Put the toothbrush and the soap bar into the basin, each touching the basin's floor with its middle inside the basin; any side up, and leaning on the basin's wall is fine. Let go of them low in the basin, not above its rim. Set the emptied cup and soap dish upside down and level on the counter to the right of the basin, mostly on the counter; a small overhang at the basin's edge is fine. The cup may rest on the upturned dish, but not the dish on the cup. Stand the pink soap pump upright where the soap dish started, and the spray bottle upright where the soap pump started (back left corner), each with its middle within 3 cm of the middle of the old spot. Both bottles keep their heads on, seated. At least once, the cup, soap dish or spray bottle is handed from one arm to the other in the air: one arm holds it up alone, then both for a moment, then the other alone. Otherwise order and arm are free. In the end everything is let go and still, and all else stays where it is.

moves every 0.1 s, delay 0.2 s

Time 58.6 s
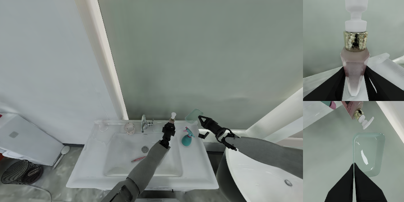C545 R585643355464526589423438486002e669578234 L547692373538511592592499461041e466652239 E500544

L506494498
L509494498
L509495499
L510494499
L511494498
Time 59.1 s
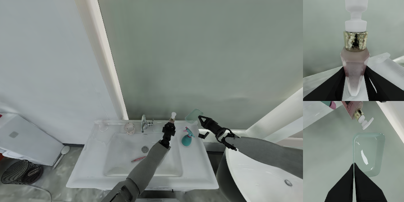C545 R585643355464526589423438486002e669578234 L547692373537512592593500462041e466652239 E500544

L512494498
L513494498
L514495498
L513494498e501497506
L509494499e498497506
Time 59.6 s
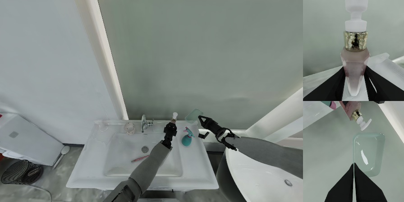C545 R585643355464526589423438486002e669578234 L550692373537512592593500463041e468652240 E500544

L506496501
L503497503
L505494503
L505497502
L504500500
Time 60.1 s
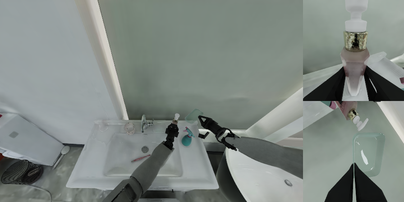C545 R585643355464526589423438486002e669578234 L553694372538513592592500462041e469651241 E500544

L504499500
L503500500
L503502500e497497506
L502503500e497497506
L502502500
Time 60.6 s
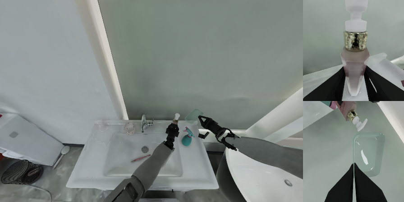C545 R585643355464526589423438486002e669578234 L554694372537511592593499463041e470651242 E500544

hold
L500502499
L500502499
L500502499
L500502498
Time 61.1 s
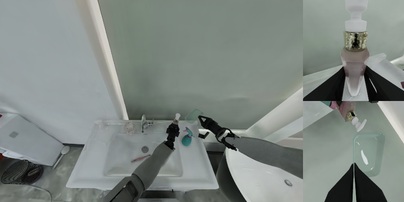C545 R585643355464526589423438486002e669578234 L555694373538510592592500462041e470650244 E500544

L500503498
L500502499
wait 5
L500500499499500500526
L500500499499500500526
L501499499500500500521
L501495500
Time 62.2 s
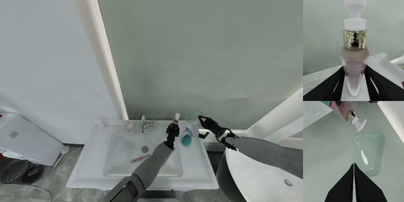C545 R585643355464526589423438486002e669578234 L555695373538511592592500462054e470650244 E500544

L501495501
L501495501
L501496500
L500498500
L500498501
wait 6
L497498494500500500505
L495498488500500500505
L491498478499502501500
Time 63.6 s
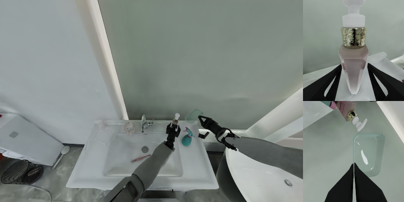C545 R585643355464526589423438486002e669578234 L555695372538511592592499462066e469651243 E500544

L486502471498504502500
L483502465497507502500
L482502464496509503500
L483500467496509503500
L485499467496510503500
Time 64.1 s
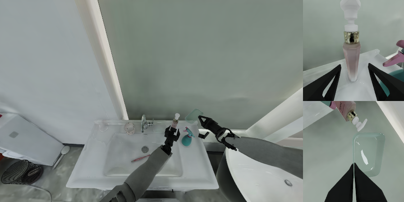C545 R585643355464526589423438486002e669578234 L551693361545513589589500455069e458653235 E500544

L487499465496511503500
L487499463496512503500
L489502476497507503500
L494504476497507503521e483497488
L503505468496511503521e484497487
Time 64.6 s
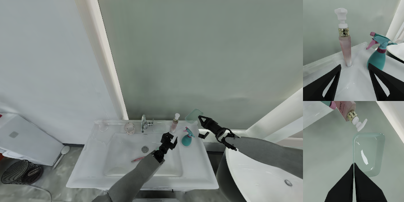C545 R585643355464526589423438486002e669578234 L545692344560521578579501439069e440653227 E500544

L505503468496511502512
L510510473496509503500
L517514476496509503500
L514510484498507502500
L519509495498505501500
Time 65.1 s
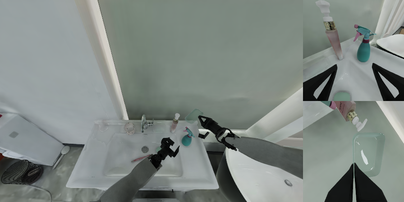C545 R585643355464526589423438486002e669578234 L547694332569527567569500428089e433652223 E500544

L522509504499504501500
L520506505499503501500
L518502506
L515504508
L513507508
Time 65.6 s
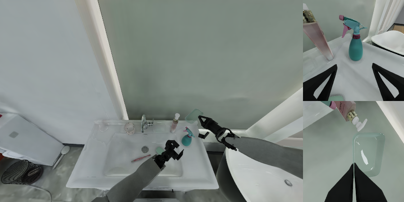C545 R585643355464526589423438486002e669578234 L556700328574531559562500422089e438652226 E500544

L512503506
L510500505
L506500503
L506501503
L506502504
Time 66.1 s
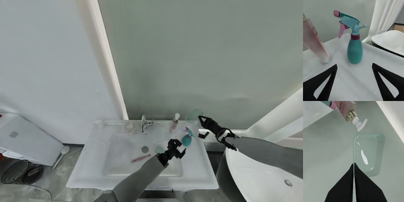C545 R585643355464526589423438486002e669578234 L562702331574531559562499422089e444653229 E500544

L507501505
L508500505
L506499503
L503499501
hold
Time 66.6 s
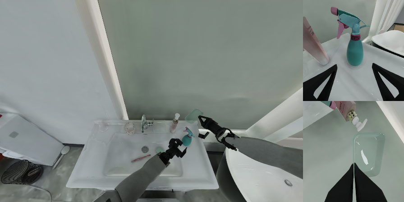C545 R585643355464526589423438486002e669578234 L564704333574532559562499422089e447653231 E500544

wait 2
L505501503
L509503506
L517504512
L523504515
L524503516
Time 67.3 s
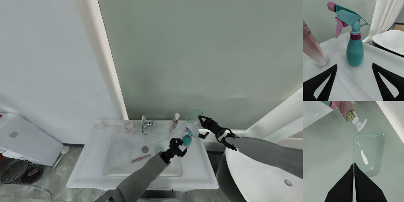C545 R585643355464526589423438486002e669578234 L566705335574532559562499422089e450653233 E500544

L522501515
L514500509
L510502507
L509503507
L508505507
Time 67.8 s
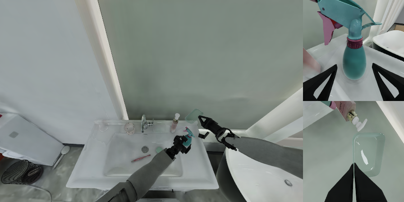C545 R585643355464526589423438486002e669578234 L576707341575531559562499422089e461652239 E500544

L508500506
L507497504
L506499503
L505502504
L506502504
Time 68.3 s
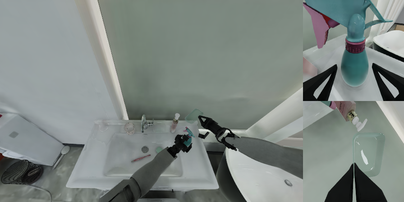C545 R585643355464526589423438486002e669578234 L579709344575531559562499422089e465651242 E500544

L507500504
L506498503500501500466
L503498501500501500466
L501498501500500500480
L500499501500500500486
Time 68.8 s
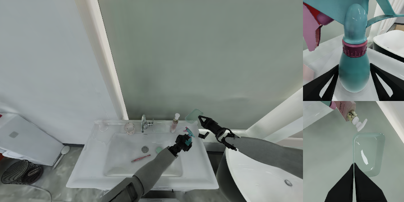C545 R585643355464526589423438486002e669578234 L581710345575532558562499421073e468650243 E500544

L500498501500500500486
L500498501500500500486
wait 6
L500494500
L500489500
L500480499
L499474498
L488478496501498499490
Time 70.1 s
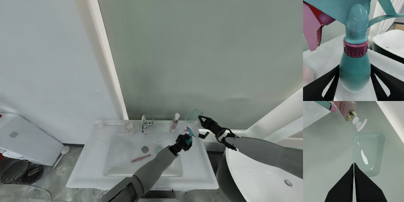C545 R585643355464526589423438486002e669578234 L582708345575533557561499421070e467651243 E500544

L479485494500497499490
L468497489499496500490
L462502487499495501490
L465502487500496500490
L466502487500496500490
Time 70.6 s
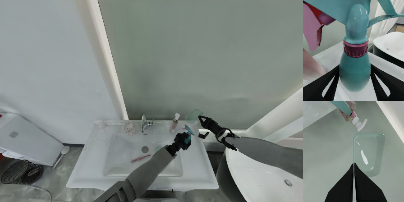C545 R585643355464526589423438486002e669578234 L574699343573531560564500423070e457652239 E500544

L465500488500496500490
L463498488500495499490
L476500490500497500490e485501481
L475501490500497500490e485500480
L471500487499496500490
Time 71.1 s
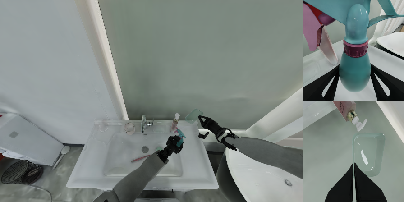C545 R585643355464526589423438486002e669578234 L559699339569531565568500427070e445653230 E500544

L467496485500496499490
L473501490500497500490
L472503491500497500490
L470499489500496500490
L466494489501495499490
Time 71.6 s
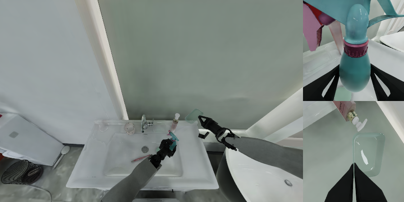C545 R585643355464526589423438486002e669578234 L543701333565533569573500431070e435652221 E500544

L475498492500497500490
L473503489499497500490
L469500488500496500490e484494477
L465495488501495499490e482493475
L476501489500497500490
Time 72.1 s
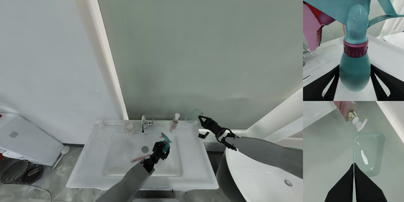C545 R585643355464526589423438486002e669578234 L530700330560532573577500436070e426650214 E500544

L476502488499498500490
L471498489500496499490
L465495489501495499490
L473500492500497501490
L475502491499498501490
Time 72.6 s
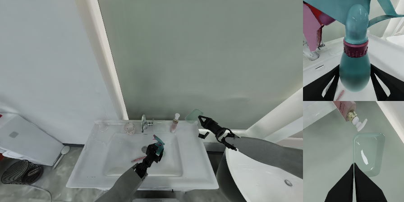C545 R585643355464526589423438486002e669578234 L516699326556531577581499441070e419647205 E500544

L470498493500496499490
L464495494501495499490e485489481
L472500494500496501490e490492485
L475503493499497500490
L474500494500497499490
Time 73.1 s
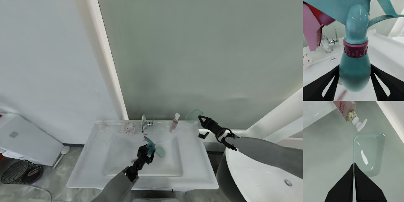C545 R585643355464526589423438486002e669578234 L500699324550532581585500447070e411643199 E500544

L465496497501496499490
L472498499500497501490
L473499501500497501490
L471498502500496499490
L465497503501495499490e492492490
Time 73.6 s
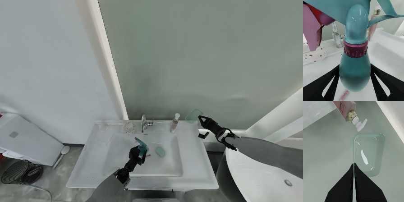C545 R585643355464526589423438486002e669578234 L486700323545533583588500452070e405639195 E500544

L474499501500497500490e495494492
R497499497501499501499 L477501502500497500490
R495501495501498501499 L474502503499497500490
R494502494501497500499 L465500508500495500490
R496502496 L474499506501497500490
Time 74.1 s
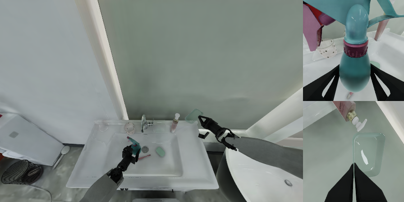C545 R585643355463526589423438486002e669578234 L474699325540532586591500458070e402636193 E500544

R492503493502496501499 L475501507500497500490
R487505488504494501499 L472501510500497500490
R484508485504493501499 L467499514500496500490
R490507490502495501499 L476498510501497500490
R487506489504494501499 L476498513501497501490e500500502
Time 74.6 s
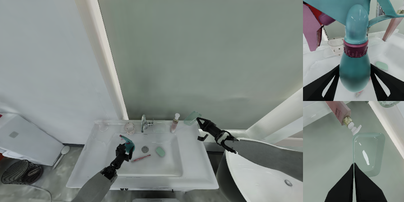C545 R581643352457522588424438478002e668578234 L461700329535532588593499463070e399634193 E500544

R482506484506491501499 L473499516500496500490
R477510480506489501499 L469499518500495499490
R485510485502493501499 L479499512500497500490
R486508487503494501499 L478499513501497500490
R481506484506491502499e496513498 L473498516501496500490
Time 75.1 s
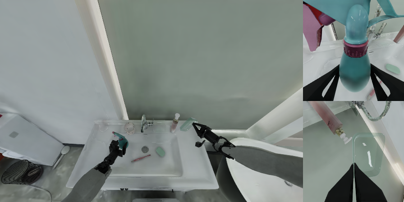C545 R572647344444514582430440462002e667581234 L447700336529532590595499470070e398634195 E500544

R478510480506489501499e495515498 L467498520500496500490
R483512482503493501499 L476497515501497500490
R483513482502493501499 L477497514501497501490
R480509483505491502499 L473499515500496500490
R477509483507489502499 L468499519500496500490
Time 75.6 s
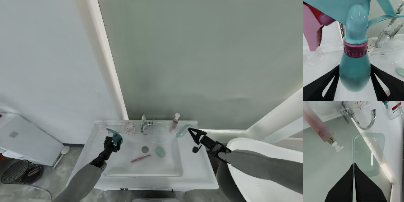C545 R563652335432507573438442448002e665587235 L433700344523532592597500476070e397634199 E500544

R483508488503493501499 L476497515501497500490
R482509487503493501499 L477496515501497500490e504503507
R480509486505491501499 L475497516501496500490e505503509
R476510485506489501499 L468499519500495500490
R481507489504493501499e492515501 L479499513500497500490
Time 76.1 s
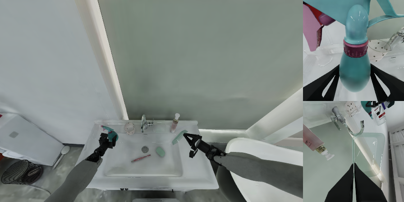C545 R554656328422499562448446434002e663592237 L421700351518532593598500481070e397635204 E500544

R479508490505492502499e489518502 L479497513501497500490
R474513485505489502499 L475499515501496500490
R474516485505490501499 L475498515501496500490
R470512488506489502499 L479499513501497500490
R467512489507487502499 L486503510
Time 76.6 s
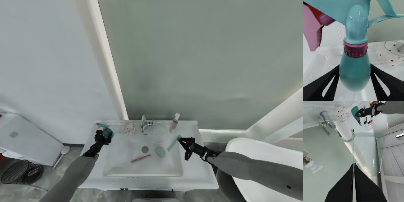C545 R545660323413493549460452422002e658599240 L410702357513533594599500487070e398636208 E500544

R470511493506489502499 L490504508501499499490
R470511494506490502499 L493508505
R470511495507489502499e476522512 L498511502
R472510497506490502499e477521511 L501511501
R481506499503495501499 L501506501
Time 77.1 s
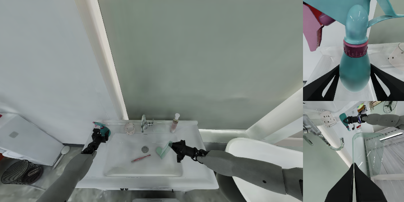C545 R531667317405486529478460411002e649609246 L402703362509532594600500490070e400637214 E500544

R485506496502495501499 L500503501
R488506496502495501499 L499501501
R487506499502495500499 L500501502
R487503498503496500499 L500501501
R490501499503497501499 L501501501
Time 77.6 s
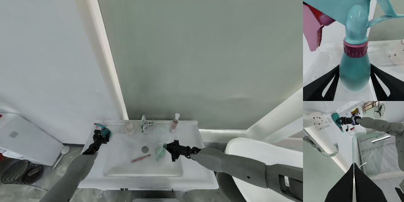C545 R521672316403483516491466406002e641616251 L402708362509532594600499490070e402638215 E500544

R493500500502498501499 L501500500
R493500500501497501499 L500501500
R493501500501497500499 L500502500
R493502500502498500499 L500502501
R493501500502498501499 L501501501
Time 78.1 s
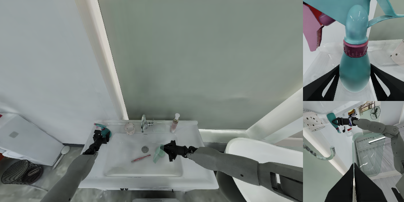C545 R517673315402482510496469405002e637619253 L402710362509532594600499491070e403639216 E500544

R495499499
R498498500
R500498501
hold
hold
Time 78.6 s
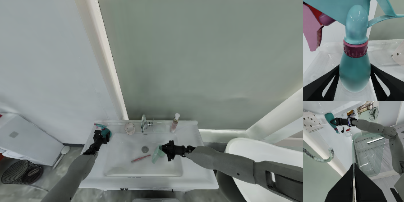C545 R515674315402481507499471404002e635620255 L402710362509531595600499491070e403639217 E500544

hold
hold
L500499499500500500521
L500499500500500500521
L500499500500500500516
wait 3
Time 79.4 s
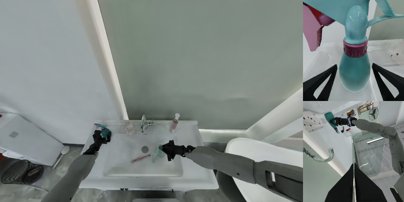C545 R515674315402481507499471404002e635620255 L402710362509531595600499490089e403639216 E500544

hold
L499498494
L499496488
L498493477
L494492469
L492490465
L493490462
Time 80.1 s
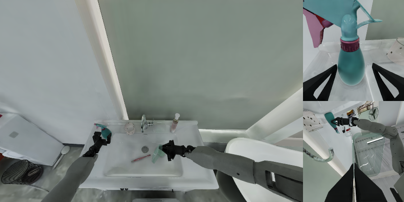C545 R515674315402481507499471404002e635620255 L403708357510531595599499490089e401638211 E500544

L496491465
L500491465499502499500
L504490464499504498500
L504490470500504498500e491486474
L512493474500508496500e493488480
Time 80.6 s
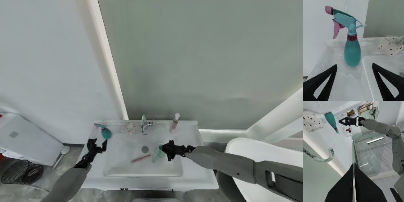C545 R515674315402481507499471404002e635620255 L402703341511531594599498489089e394631196 E500544

L521493475500512494500
L529492479501516492500
L527492484501517492500
L525494489501516492500
L526494492501516492500
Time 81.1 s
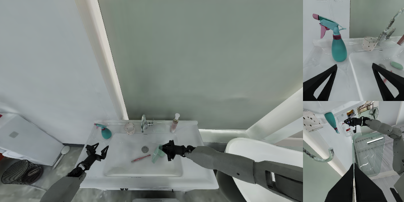C545 R515674315402481507499471404002e635620255 L411699329531528591595490471089e389625188 E500544

L526494494501516492500
L527493495502516492500
L526492496502515492500e506507511
L526493496501515492500
L528494495501515491500
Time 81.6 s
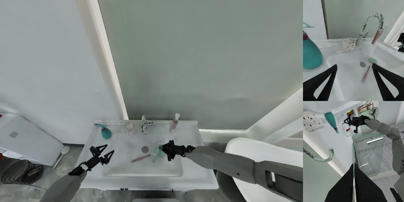C545 R515674315402481507499471404002e635620255 L428697322564518575576476440089e388625192 E500544

L529494495501516491500
L528494495501516491500
L527493497501516491500
L527492497501515491500
L528492497502515491500
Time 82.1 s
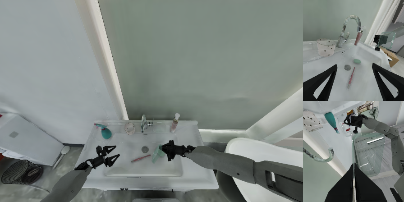C545 R515674315402481507499471404002e635620255 L443694317586505551550467420089e392630200 E500544

L529493496502516491500
L529494497501516491500
L530492498501515491500
L531491498501515491500
L533491497501515492500
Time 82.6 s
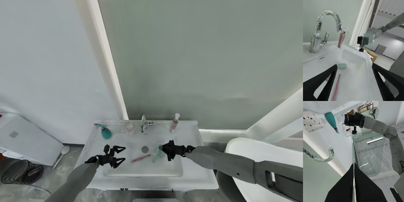C545 R515674315402481507499471404002e635620255 L458692312597489523517463409089e399636210 E500544

L535491498501514492500
L523492501501508495500
L524492500500506496500
L528492496500507496500
L533490495500507496500
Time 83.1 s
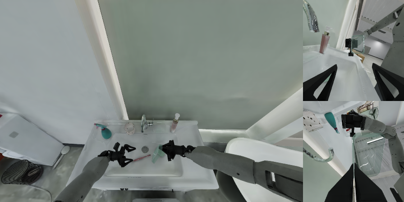C545 R515674315402481507499471404002e635620255 L473689309597476501492465407089e408641219 E500544

L534490498500504497500e504500509
L523490500501502498500e498497509
L513491503
L508491505
L510493502
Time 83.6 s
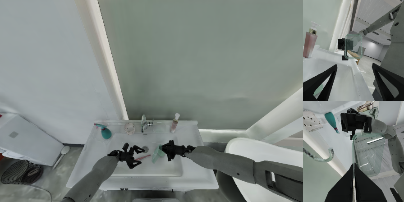C545 R515674315402481507499471404002e635620255 L489686305595471492481465408089e411643222 E500544

L511494500
L509496500e496496505
L507497500e495495506
L505496501
L502494506
